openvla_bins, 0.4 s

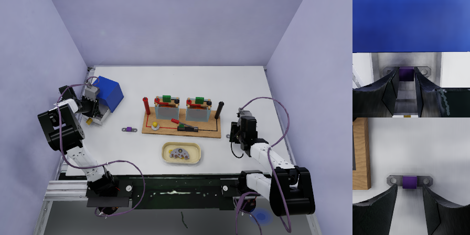R 308 92 1002, 5 -22 97, 100 6 -4, 40. L -437 -34 1067, 27 -13 95, 91 35 -21, 24. Camera 942, 0 -50 -86

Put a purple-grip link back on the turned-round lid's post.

128 131 134 126 128 128 117 128 120 115 127 127 128 38
